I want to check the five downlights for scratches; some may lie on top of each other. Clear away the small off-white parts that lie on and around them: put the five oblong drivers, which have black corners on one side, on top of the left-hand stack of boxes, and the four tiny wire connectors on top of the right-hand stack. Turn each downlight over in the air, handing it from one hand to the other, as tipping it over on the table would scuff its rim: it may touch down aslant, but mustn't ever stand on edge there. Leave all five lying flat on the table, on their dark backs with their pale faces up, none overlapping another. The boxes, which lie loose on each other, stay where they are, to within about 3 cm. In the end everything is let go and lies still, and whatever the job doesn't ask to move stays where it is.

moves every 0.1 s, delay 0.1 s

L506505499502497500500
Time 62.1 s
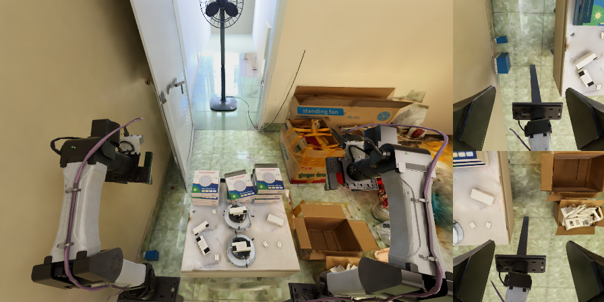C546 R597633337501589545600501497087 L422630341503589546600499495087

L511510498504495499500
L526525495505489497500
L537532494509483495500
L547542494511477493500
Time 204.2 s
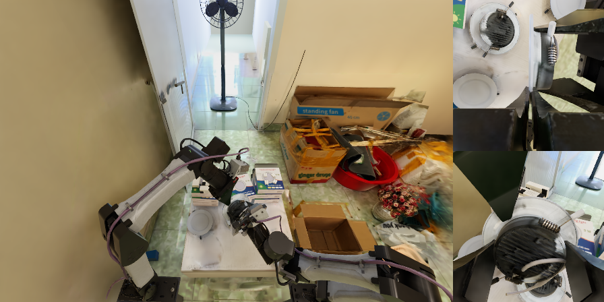C546 R508654331448494585586496551077 L502648330557582496546464419003

R500498500 L497507502
R500498500500500501514 L497507502
R500498500500500501511 L497507502
R500498500500500501509 L498507502
L498506501
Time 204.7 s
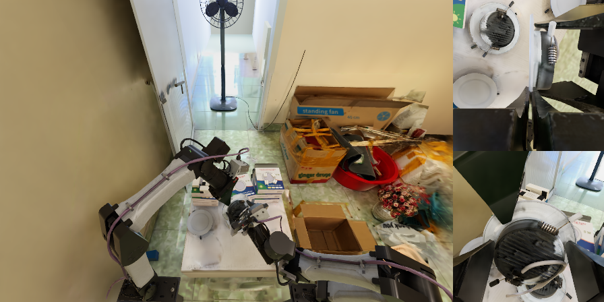C546 R508652331449492585586497551087 L502648330557582495546464419003

R500504500 L499503501
R500505500 L499501501
R505498494 L499501501
R510493488500500500500 L499501501
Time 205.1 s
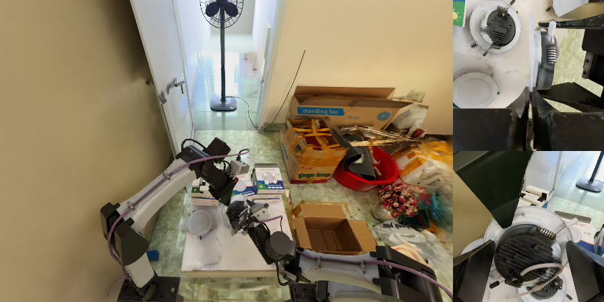C546 R509651330449491585586497551087 L502649330556583495546464419003

R516490478499500499500 L499501501
R520497472497501495500 L499501501
R527502483491503493500
R535505497486505491500
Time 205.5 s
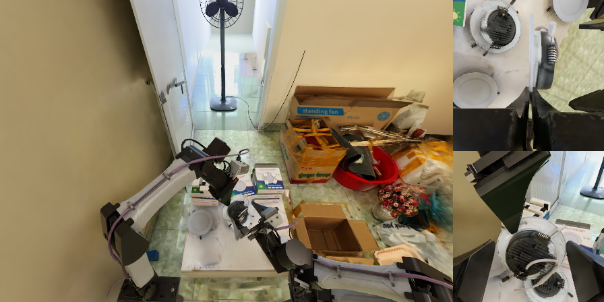C546 R513641323448484584585504553087 L502649330556583495546464419003

R540516507480506488500
R541521509477505486500
R544528506473504484500 L497506507503500501498
R547535503469503482500 L494511514507500501498
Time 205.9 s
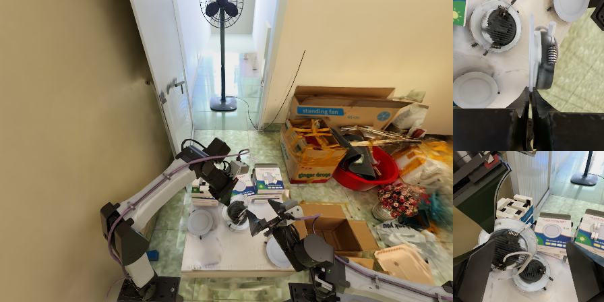C546 R527637325456494589589508545087 L502649330555583495547465419003

R556537502465503480500 L500509501519499504498
R563538500462503480500 L506500486531498505498
R567544499456502480500 L513493472542499506498
R564549496452500482500 L521484467548500504498
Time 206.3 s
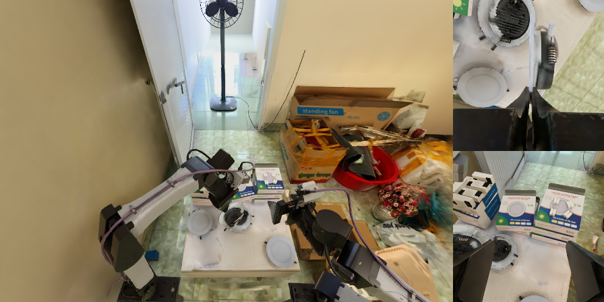C546 R553639333473525593596504527087 L501659323543590507545485412003

R555545492453497486500 L521490476550496505498
R546543488455494489500 L519500485550492506498
R536534483462494493500 L517514490551491509498
R530524482469495495500 L516520491552491510498
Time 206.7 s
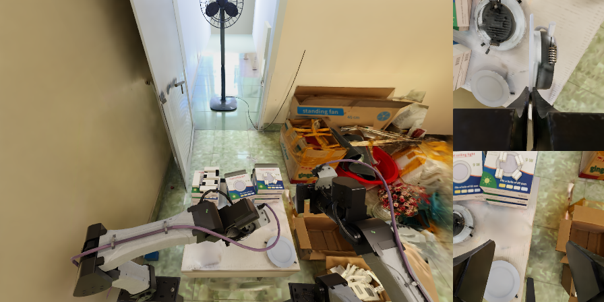C546 R574647338487558581599499516087 L507663308536586537533525409003

R517518482477494497500 L516520492553491509498
R508513483483494499500 L515519491554492507498
R501511485487494501500 L512508491552494505498
R498508487490496502500 L512497491550496503498
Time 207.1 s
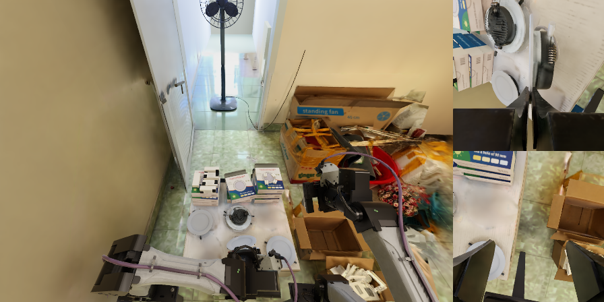C546 R581651336490571569598497518087 L512678298522567571519568429003

R496506490492497502500 L508497496542498503498
R496505491492498502500 L506499498535499504498
R496504491493498502500 L503494503525499502498
R497504492493498502500 L502490505519500501498
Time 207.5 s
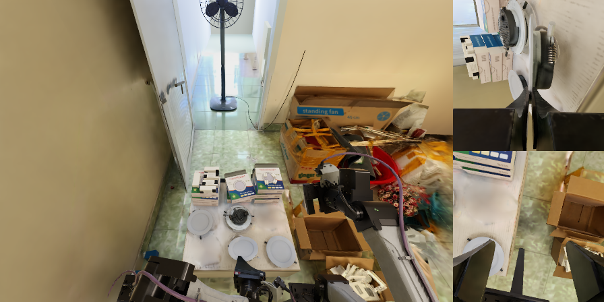C546 R582652335490573568598496519087 L514687293517543589509589455003

R497504492493498502500 L502483505514500499498
R497504492493498503500 L503479504511501498498
R496504492493498503500 L503480504510501499498
R496505492493498503500 L503481503509501499498
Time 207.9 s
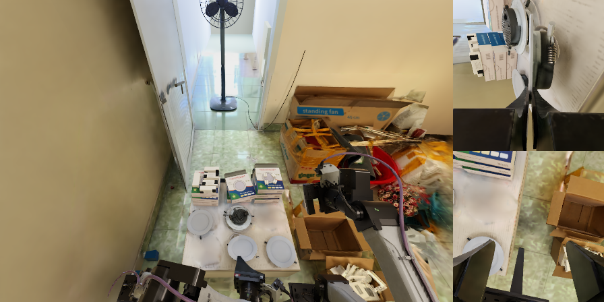C546 R582652335489573568598496519087 L514689294515538591508592460003

R497505492493499503500 L503481503509501499498
R497505492493499503500 L503481503509501499498
R497505492493499503500 L503481503509501499498
R497505492493499503500 L503481503509501499498
R497505492493499502500 L503481503509501499498
R497504493494499502500 L503484503508501499498
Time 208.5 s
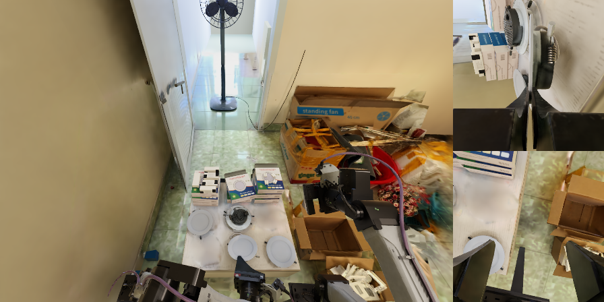C546 R581652335489574567598497520087 L514688294516537592508592462003

R498503494496499502500 L501488502507501500498
R498502495496499501500 L500493502505501500498
R498502495497499501500 L500495501504501500498
R498502496497499501500 L501496501
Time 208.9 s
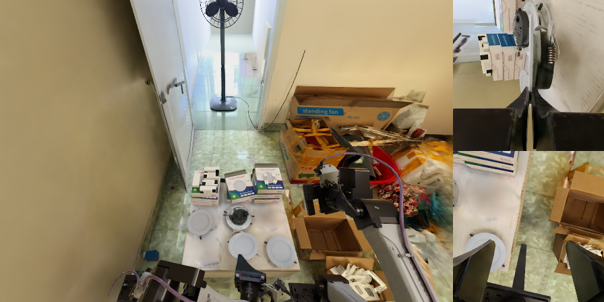C546 R581652334488575565598498520087 L514685295516532593509594466003

R498502496497499501500 L501497501
R498502496497499501500 L500497501
R499502496497499501500 L500497500
R499502496 L500498500
R499502496 L500498501
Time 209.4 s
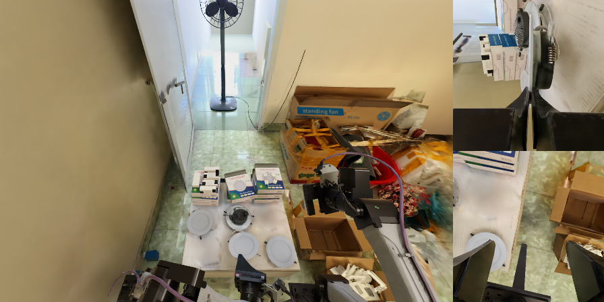C546 R581652334487575565598499520087 L514685295516532593509594466003

R499502496 L500498501
R499502496 L500498501
R499502497 L500498501
R499502498 L500498501
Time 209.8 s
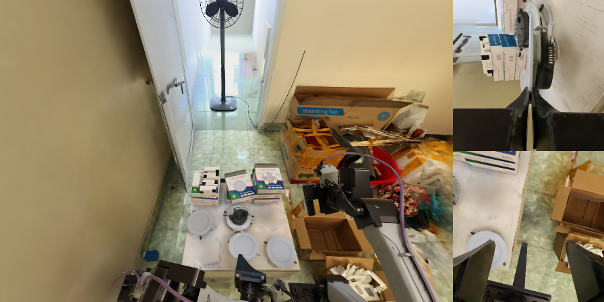C546 R581653333487576564598499521087 L514685295517532593509594466003

L500498501
L500498501
L500498501
hold
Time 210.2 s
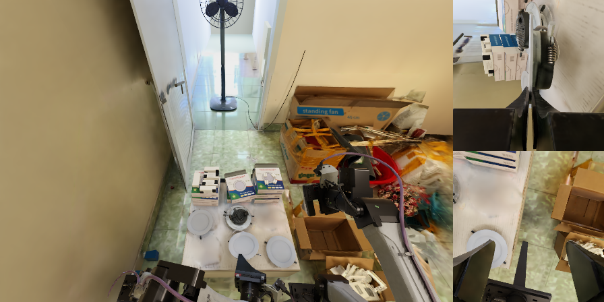C546 R581653333487576563598500521087 L514684295517531594509594467003

hold
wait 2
R492504504 L499504500500500503498
R484509508501499499500 L499508500501500504498
R463519511500496499500 L498515500501500507498
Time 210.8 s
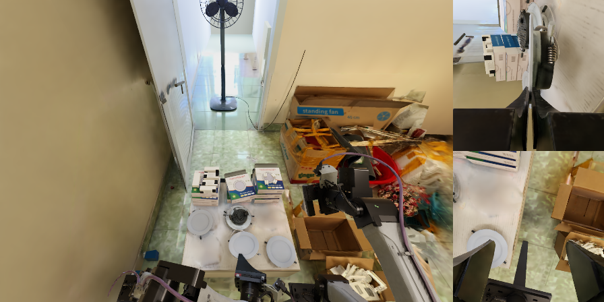C546 R579653333485577562597500523087 L514684295517530594508594468003

R448529514499494499500 L497519500502500509498
R436536517499494499500 L497521500502500510498
R432537521500495499500 L497521499502500510498
R428529527503496500500 L498516499502500507498
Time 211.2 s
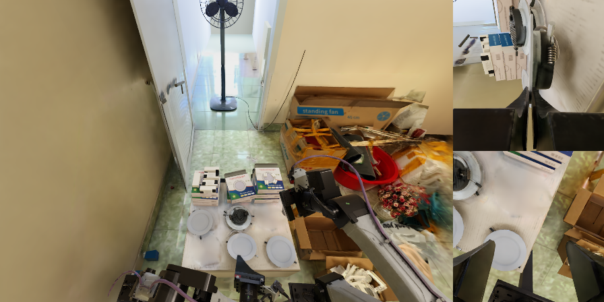C546 R560662333476581554592500540087 L513691295514529595499596471003

R425522532505496502500 L499511499501500505498
R423521532506496503500 L500504499
R419518533507495504500
R422517529506494504500 L501499500500500500540
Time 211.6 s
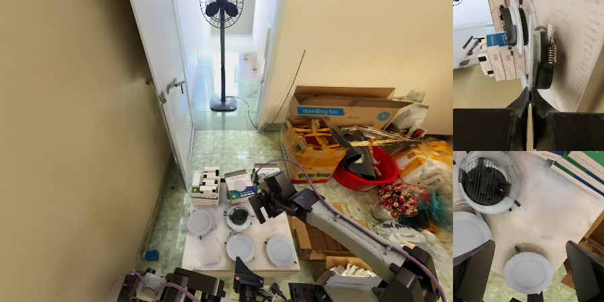C546 R535674336471584546585500553087 L513695295513529595494596472003

R427519524504493503500 L500499500500500501540
R446521520502496502500 L498498493499499501533
R462524517500498500500 L497497486498499501506
R479520513500501500500 L494496476497498502500
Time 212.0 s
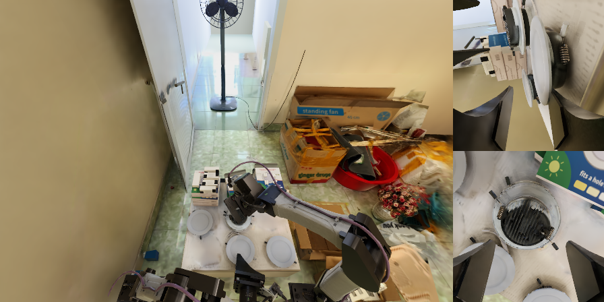C546 R514684340467585540578501562087 L513694294513528595494596473044

R487515510500502500500 L489496469496498503500
R491507506 L485484471495496502500
R492501506503502502500 L482472476495495501500
R492499506503502502500 L471459497494491499500
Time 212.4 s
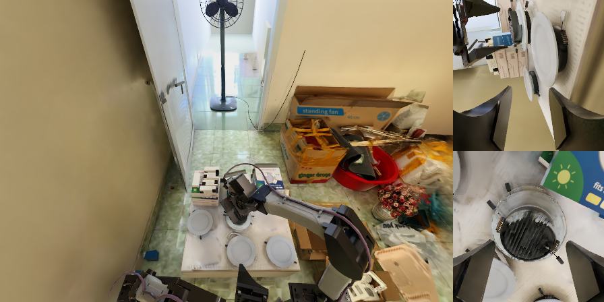C546 R512689341470587538578500562087 L514690285517527595494596473046

R492499505503502502500 L461450515492488498500
R492500505503502502500 L447455531485483486500
R493500505503502502500 L437464541480479476500
R493500505502502502500 L431477546476478471500
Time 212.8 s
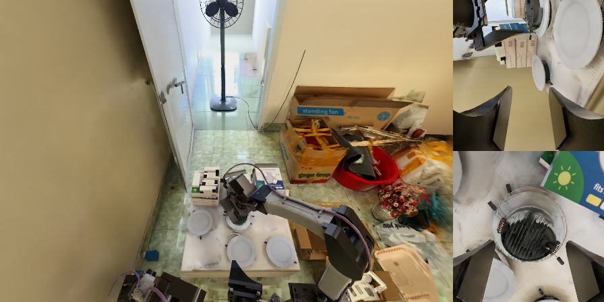C546 R512689341469587538578500563087 L505676288513530594504595469046

R494500505502502502500 L434487543475478469500
R494500505502502502500 L439490539474480467500
R494501505502502501500 L444491537474482467500
R494501505503503501500 L446490537475484466496
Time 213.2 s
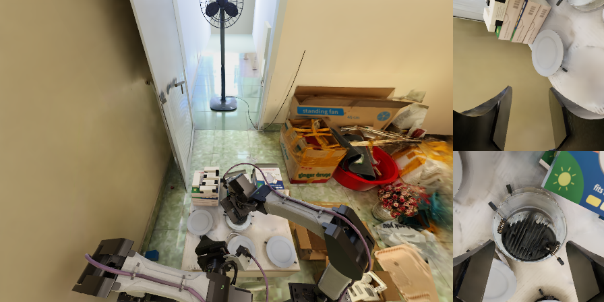C546 R512688341469587538578500563087 L479665306502547589547578458046

R494501505503503501500 L450489537476486466500
R495501504502502501500 L458487534479490468500
R495501505502502502500 L468484532482494470500
R495501505502503502500 L479482530485500473500
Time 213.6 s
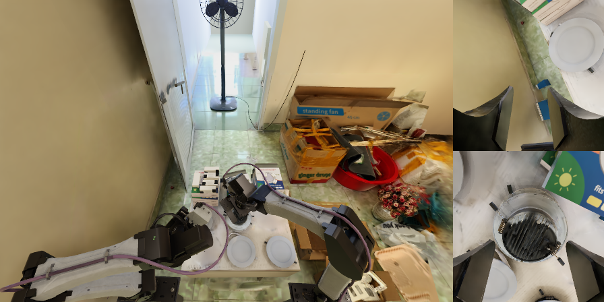C546 R512688341469587538578500563087 L457659318497559581577553465043

R495501505502503501500 L486478530488504473500
R495501505502503501500 L491480531487506472500
R495501505502503501500 L493483532487506472500
R495501504502502501500 L498485530490508473500
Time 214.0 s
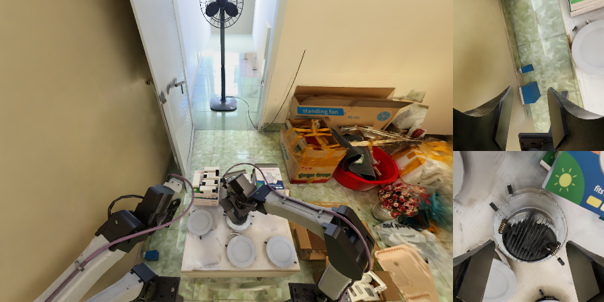C546 R512688341469587538578500563087 L440655327494572569592531476043

R495502504502503501500 L503487527492510473500
R495502504502503501500 L511484518498511477500
R495502504502503501500 L515479513504511480500
R495502504502503501500 L520478510507511485500
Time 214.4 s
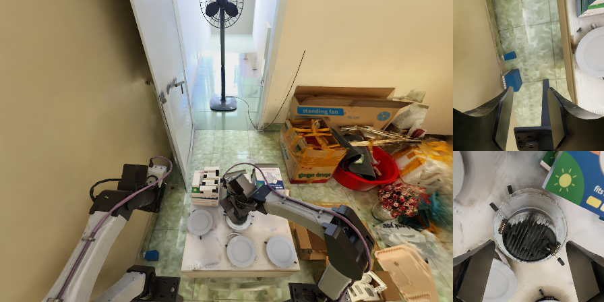C546 R511688341469587538578500563087 L432655334504582558597510479043

R495502504502503501500 L519482509508510488500
R496501504502502501500 L517485508507508491500
R498500505 L515485508508507492500
R500500504 L514485508508506492500
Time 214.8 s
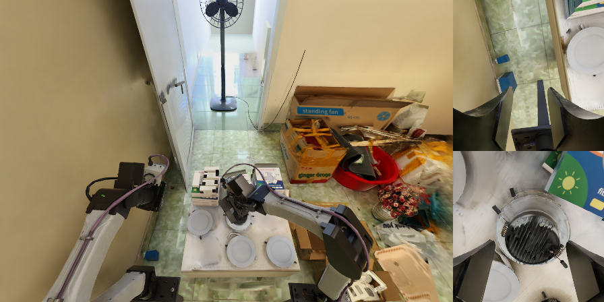C546 R510689341468586539578501562087 L434654334509582557597507476043

R501500503 L514485509508506492500
R501500503 L514485509508506492500
R501500502 L514485509508506492500
R502501502 L514485509508506492500
R501500502 L514485509508506492500
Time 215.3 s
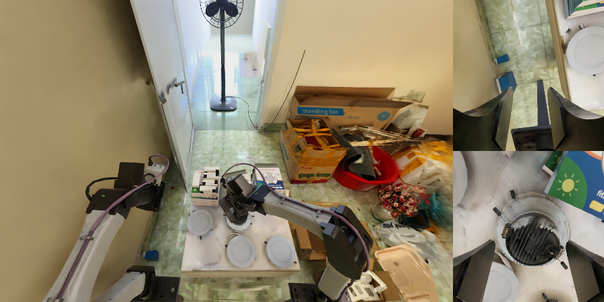C546 R510688342468586539579501562087 L434654334509582557597506475043

R501501502 L512485509508506493500
R502501502 L510486509508505494500
R502501502 L508488507506504496500
R502501502 L507491505505503497500
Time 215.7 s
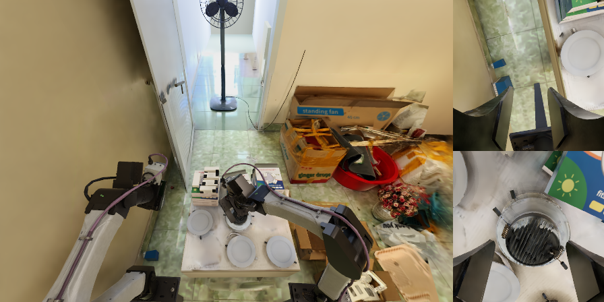C546 R510688342468586540579501562087 L436653335514580559596503473043

R502501502 L506491504505503497500
R502501502 L506493504504502497500
R502501502 L506493504504502497500
R502501502 L506493504504502497500
R501501501 L506493504504502497500
R501501501 L506493504504502497500
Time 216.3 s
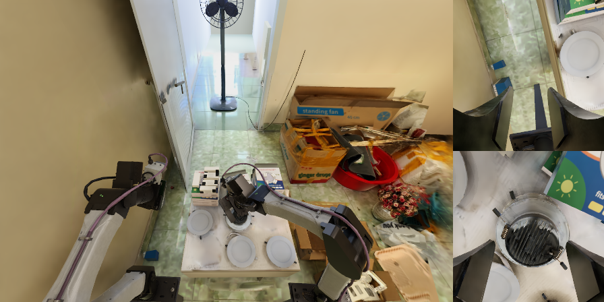C546 R510688342468586540579501562087 L436653335514579559596503472043

L505493503504502497500
L504494502503502498500
L502496502
L501498501
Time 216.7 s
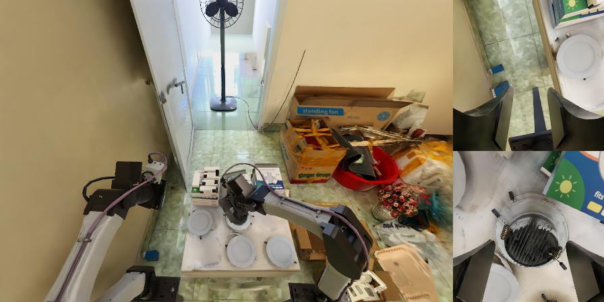C546 R510688342468586540579500561087 L437651336517577561596502471043

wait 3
R502507499498500499500
R502514499496500497500
R503522498494500496500
R504526496493500495500
